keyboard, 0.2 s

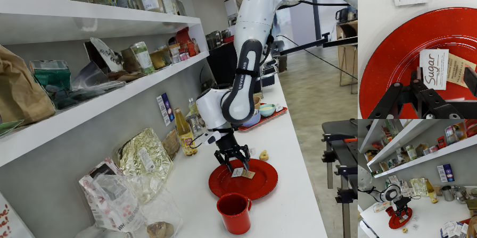R 97 496 702, 15 99 -6, 88 -16 -45, 57. Camera 525, -10 29 95, 95 31 0

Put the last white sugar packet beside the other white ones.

> f2
